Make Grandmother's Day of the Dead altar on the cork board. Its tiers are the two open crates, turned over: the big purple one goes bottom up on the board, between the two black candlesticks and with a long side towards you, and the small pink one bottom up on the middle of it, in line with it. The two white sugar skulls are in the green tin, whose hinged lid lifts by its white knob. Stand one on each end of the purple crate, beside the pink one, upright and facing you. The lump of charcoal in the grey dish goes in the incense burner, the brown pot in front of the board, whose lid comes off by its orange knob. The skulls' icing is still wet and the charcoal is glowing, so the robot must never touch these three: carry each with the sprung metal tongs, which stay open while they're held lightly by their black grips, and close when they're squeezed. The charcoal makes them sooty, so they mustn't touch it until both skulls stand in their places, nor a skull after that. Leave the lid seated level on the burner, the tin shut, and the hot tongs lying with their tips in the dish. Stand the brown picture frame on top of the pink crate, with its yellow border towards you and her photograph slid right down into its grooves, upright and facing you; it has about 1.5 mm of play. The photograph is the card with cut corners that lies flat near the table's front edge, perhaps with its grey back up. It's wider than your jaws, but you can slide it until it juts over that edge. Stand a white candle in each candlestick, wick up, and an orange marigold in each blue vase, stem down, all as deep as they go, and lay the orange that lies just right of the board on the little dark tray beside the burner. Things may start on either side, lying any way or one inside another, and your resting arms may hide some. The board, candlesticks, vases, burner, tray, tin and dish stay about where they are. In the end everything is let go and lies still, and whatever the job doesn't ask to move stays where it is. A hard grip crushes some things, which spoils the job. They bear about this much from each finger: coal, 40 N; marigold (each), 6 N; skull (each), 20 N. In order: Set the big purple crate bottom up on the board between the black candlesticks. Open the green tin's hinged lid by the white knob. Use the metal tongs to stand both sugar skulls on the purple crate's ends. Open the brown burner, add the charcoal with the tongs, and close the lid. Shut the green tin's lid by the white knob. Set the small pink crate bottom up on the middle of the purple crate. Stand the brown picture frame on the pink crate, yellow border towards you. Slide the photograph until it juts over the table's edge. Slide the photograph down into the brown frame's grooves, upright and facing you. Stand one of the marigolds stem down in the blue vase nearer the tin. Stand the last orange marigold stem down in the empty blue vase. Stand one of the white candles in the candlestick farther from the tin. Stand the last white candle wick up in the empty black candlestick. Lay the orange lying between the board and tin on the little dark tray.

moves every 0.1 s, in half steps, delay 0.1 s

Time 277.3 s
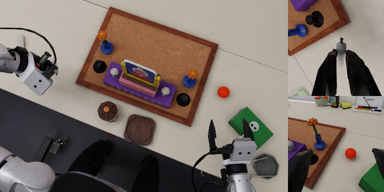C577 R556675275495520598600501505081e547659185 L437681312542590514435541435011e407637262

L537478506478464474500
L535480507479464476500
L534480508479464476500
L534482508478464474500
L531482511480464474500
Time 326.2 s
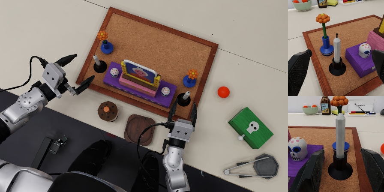C577 R532694290523501597597499477049e530684201 L457684315571522567569500427081e401651250

R532474472482516510500
R546480476479520511500
R566486486473524513500
R579492493469526515500
R556496498479518511500
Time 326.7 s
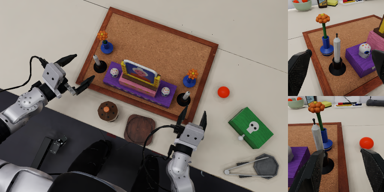C577 R541690285535517592594502465049e533681197 L457684315571522567569500427081e401651250

R555504503479516511500
R567512509477520512500
R560510508480518508500
R558524510478520509500
R554530516478518509500
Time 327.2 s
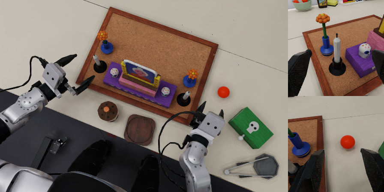C577 R553690287544533584588502453049e538680204 L457684315571522567569500427081e401651250

R552528520480518510500
R532534515484514509500
R518532516487512505500
R509528516491508504500
R506522515492506501500
